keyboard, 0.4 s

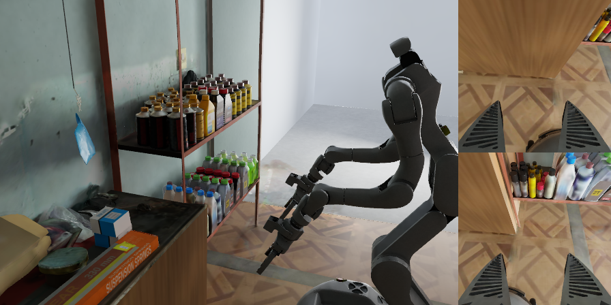R 278 1024 1920, -50 85 17, 31 -1 95, 119. L 142 1028 1493, -48 86 18, 32 -2 95, 119. Base. Camera 706, 0 34 94, 100 0 0

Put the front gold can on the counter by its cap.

B 20 4 1.6
